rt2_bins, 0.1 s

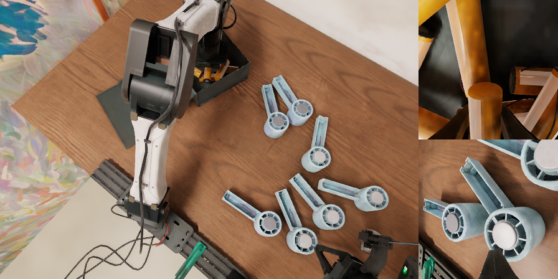R 169 -87 103, 22 65 -73, 25 -76 -60, 0. L 414 402 39, 5 5 -100, 53 -85 -2, 21. Camera 57 118 704, 26 21 -94, 61 -79 -1

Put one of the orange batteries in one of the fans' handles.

0 128 128 128 128 128 128 255 129 128 134 129 126 128 231
